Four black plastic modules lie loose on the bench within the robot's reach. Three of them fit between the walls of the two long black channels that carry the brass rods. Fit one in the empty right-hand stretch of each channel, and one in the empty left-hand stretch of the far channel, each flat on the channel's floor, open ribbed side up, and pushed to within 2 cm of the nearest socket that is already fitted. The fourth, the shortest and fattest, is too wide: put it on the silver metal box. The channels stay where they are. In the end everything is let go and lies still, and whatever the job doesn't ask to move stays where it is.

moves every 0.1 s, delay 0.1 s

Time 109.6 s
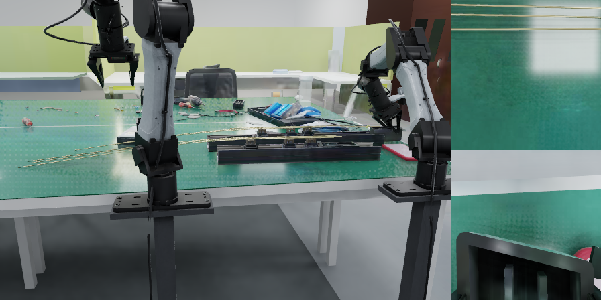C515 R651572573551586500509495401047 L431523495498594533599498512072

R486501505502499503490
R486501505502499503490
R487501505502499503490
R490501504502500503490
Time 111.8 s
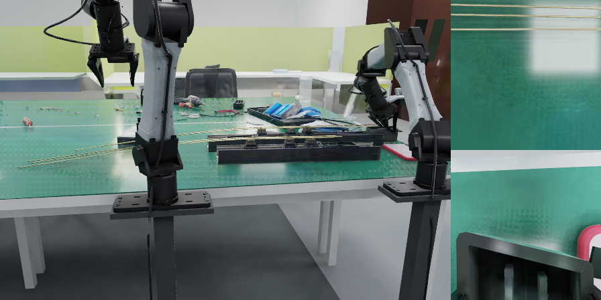C515 R647573574549587502510496401047 L431523495498594533599498512072

R500500500500500500528
R501500500500500499523
R504502497
R505502496
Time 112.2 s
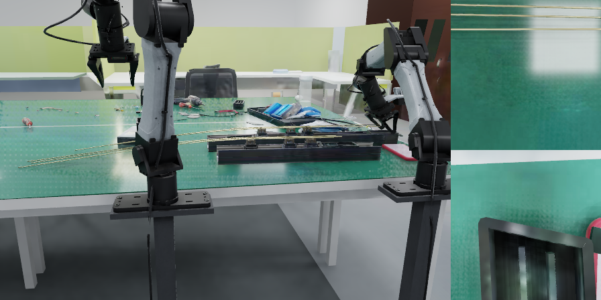C515 R646572575547588503511498401074 L431523495498594533599498512072

R505502496
R512504492498500504500
R518507489497499510500
R529511490501497521500
R540513494506496529500
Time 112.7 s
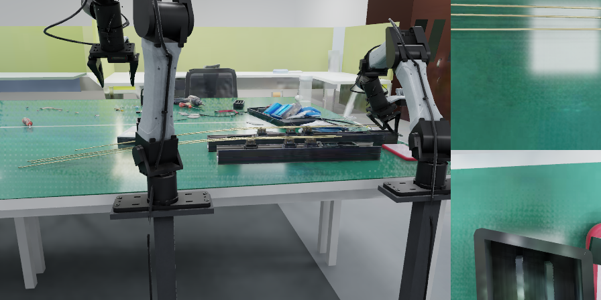C515 R649573575543590504510500400074 L431523495498594533599498512072

R532511502512493532500
R518509510517490532500
R494505518519487529500
R477502522519486526500
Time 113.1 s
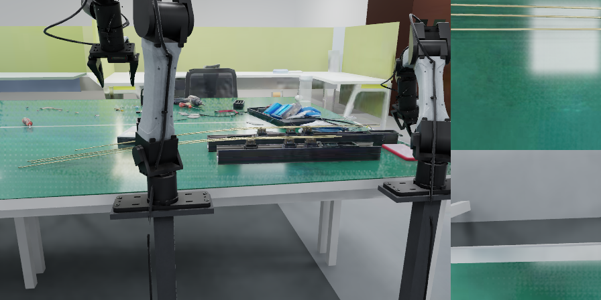C515 R665575577519596521506521402074 L431523495498594533599498512072

R466500514512488520500
R463499504504490516500
R465499497499493511500
R465498496498494509500
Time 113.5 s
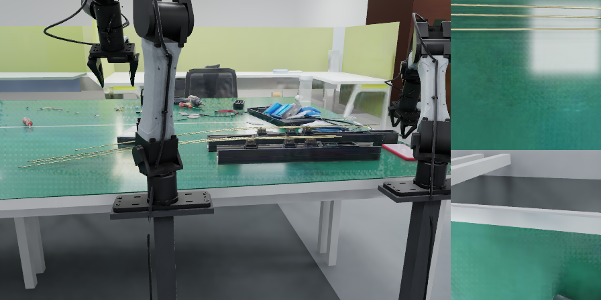C515 R658576582501594534509534406074 L431523495498594533599498512072

R465497495498495508500
R467497494497496508500
R466501493496496508500
R465503494496496508500
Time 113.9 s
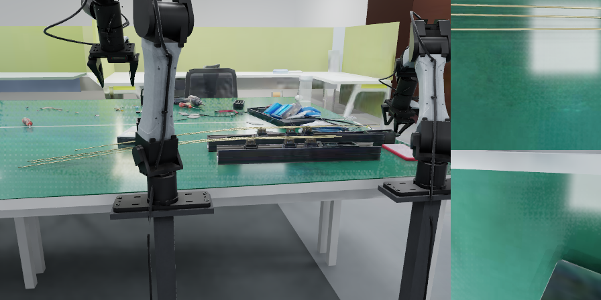C515 R652574582496594533511533406074 L431523495498594533599498512072

R472503495497497508500
R478503495498498507500
R483503496498498506500
R485503495498498506500
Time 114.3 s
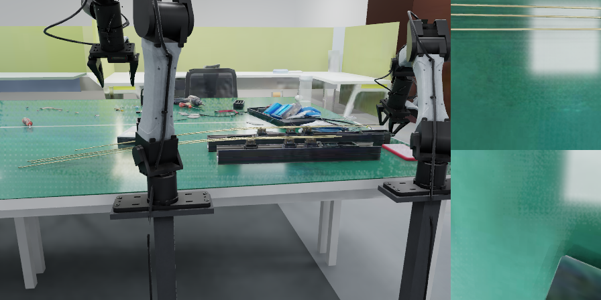C515 R647574582494595532511532406074 L431523495498594533599498512072

R485503496499498506500
R485503496499497506500
R486503496498498505500
R489504496498498504500
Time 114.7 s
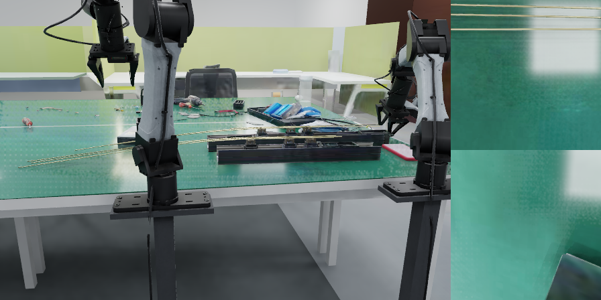C515 R646574582492594532511532406074 L431523495498594533599498512072

R493503498
R498503498
R501502498
R502503498
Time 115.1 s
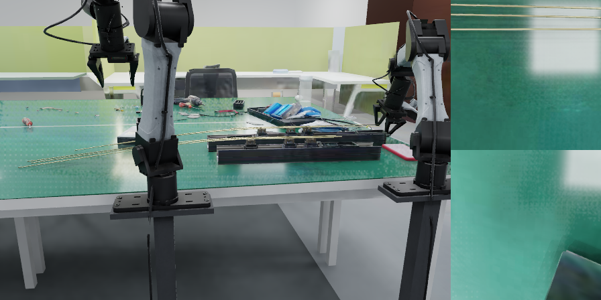C515 R643574581488594531511532406074 L431523495498594533599498512072

R502502499
R502502499
R502501500
R502501500
R502501500
R502501500
R502501500
R502501500
R502501500
R502501500
R502501500
R502501500
R502501500
R496501498499500499500
R491501497497500499500
R484502495496500499500
R478501497496500499500
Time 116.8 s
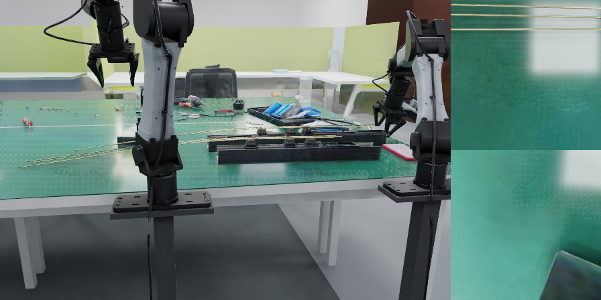C515 R643575580488595529511530405074 L431523495498594533599498512072

R469500497496500499500
R459499496496500501500
R453498497496500502500
R454498496496501502500
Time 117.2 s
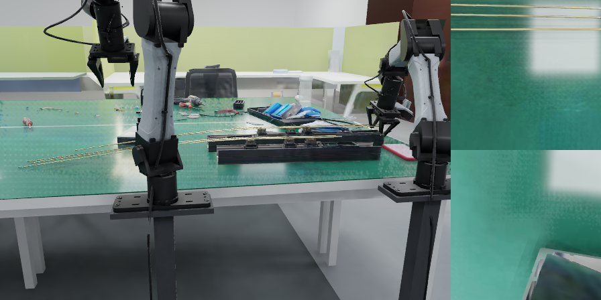C515 R635575579491597524513525404074 L431523495498594533599498512072

R461497496497502501500
R464496497498503501500
R464495496498503500500
R460495496
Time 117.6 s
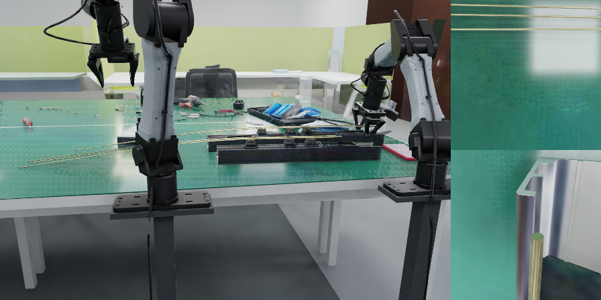C515 R623576577491598519514520403074 L431523495498594533599498512072

R464494497
R468494497500503501500
R474493497
R477492498
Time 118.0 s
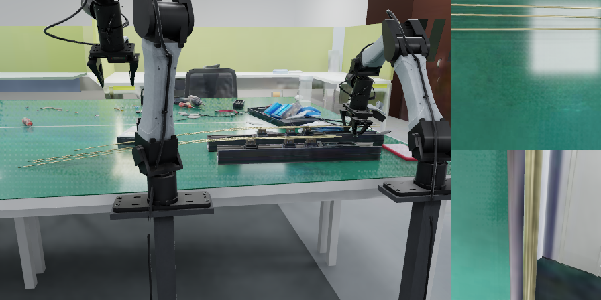C515 R612576576491598516514517402074 L431523495498594533599498512072

R484492500
R490492500
R493492500
R492492500
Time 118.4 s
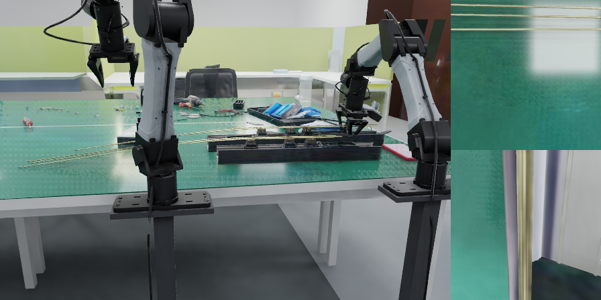C515 R610576575492598516512517402074 L431523495498594533599498512072

R492492500
R492492500
R493492500
R496494501
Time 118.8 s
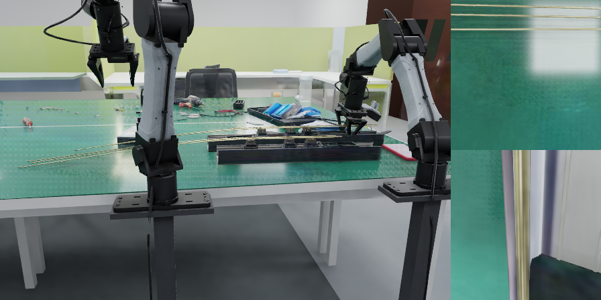C515 R608576575491598516512517402074 L431523495498594533599498512072

R500496501
R501498501
R501499501
R501499501
R501499501
R502499501
R502499501
R502500501
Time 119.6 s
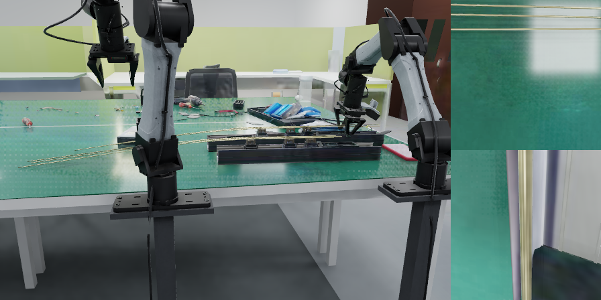C515 R607574575490598517511518402074 L431523495498594533599498512072

R502500501
R502500501
R502500501
R502500501
hold
R502490498
R504480495
R506462490
R507449488
R513448483502493496500
R518453477502486493500
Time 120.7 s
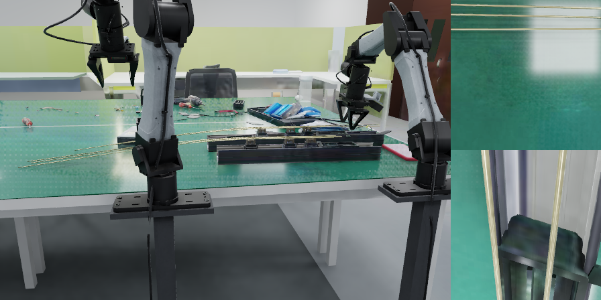C515 R608564570490598514512515402074 L431523495498594533599498512072

R525459461501476488500
R531464447499468483500
R536467436499463479500
R538468435500460477500
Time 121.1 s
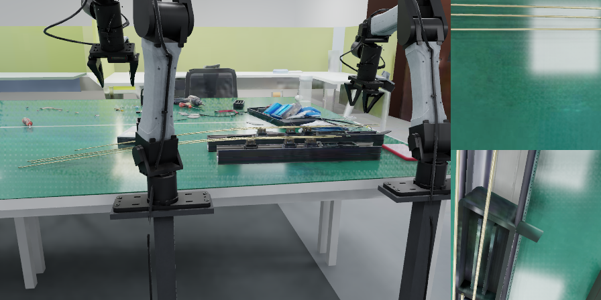C515 R613548556495599515535516407074 L431523495498594533599498512072

R538468435502459476500
R538469436502458476500
R535474443502462478500
R532478451502465480500
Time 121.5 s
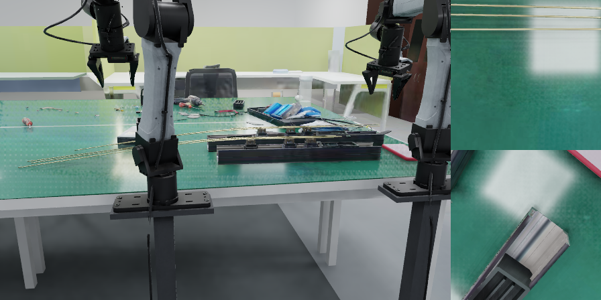C515 R623535534507597522569511429074 L431523495498594533599498512072

R525488465500472484500
R519494474497478487500
R512502486495486491500
R508506493494492493500
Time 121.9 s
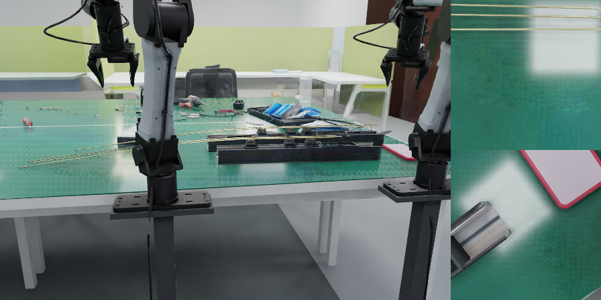C515 R629528522513594532586505450074 L431523495498594533599498512072

R506507496494496495500
R506507497495498496500
R505507497495499497500
R505507497495500497500
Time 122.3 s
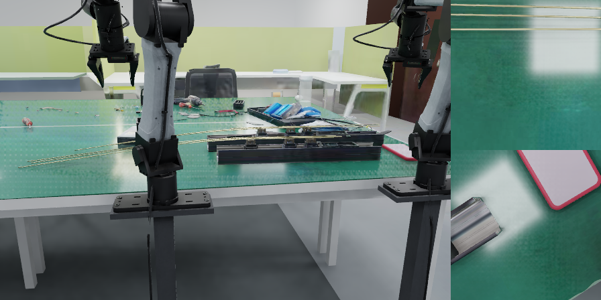C515 R630528521514594531589502455074 L431523495498594533599498512072

R504505498496501498500
R503505500497501499500
R502504501
R501502500
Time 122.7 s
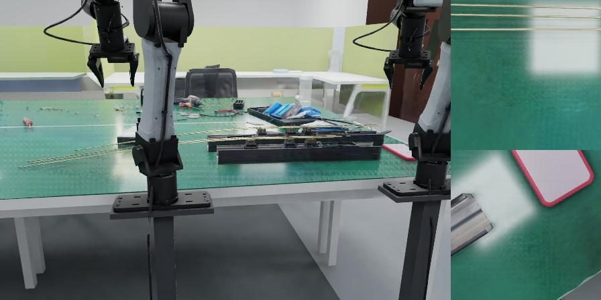C515 R630529521516595528589499455074 L431523495498594533599498512072

hold
hold
hold
hold
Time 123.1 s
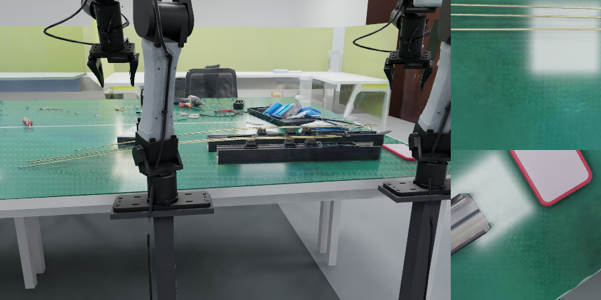C515 R631529521516595528589498454074 L431523495498594533599498512072

hold
hold
hold
hold
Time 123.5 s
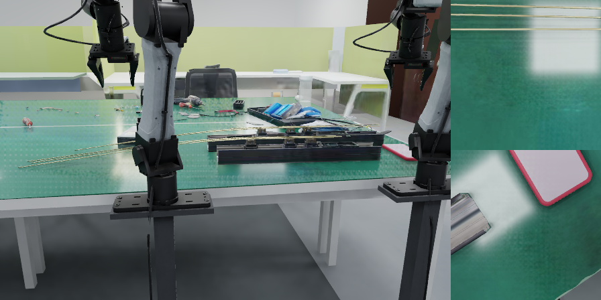C515 R631529521516595528589498454074 L431523495498594533599498512072

hold
hold
hold
hold
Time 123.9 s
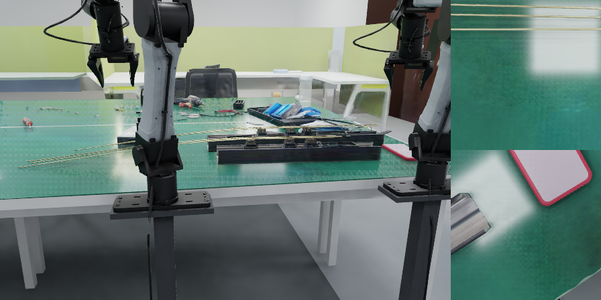C515 R631529521516595528589498454074 L431523495498594533599498512072

done
